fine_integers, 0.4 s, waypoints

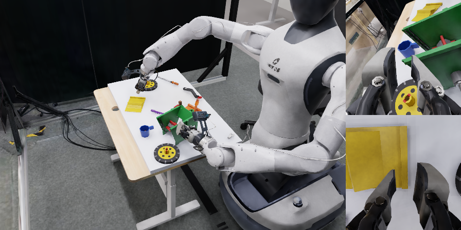R 506 -618 56, 31 -24 -92, -54 -84 4, 21. L 472 -119 170, 26 -97 -2, -89 -23 -41, 15. Camera 880 695 971, -32 -71 -63, -91 41 0
50585,-61832,5602,28277,-8111,5561,2103,47229,-11925,17021,12301,-14397,16749,1535

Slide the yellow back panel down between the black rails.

51435,-62422,3419,28327,-8000,5574,2136,47218,-11925,17006,12303,-14395,16756,1416
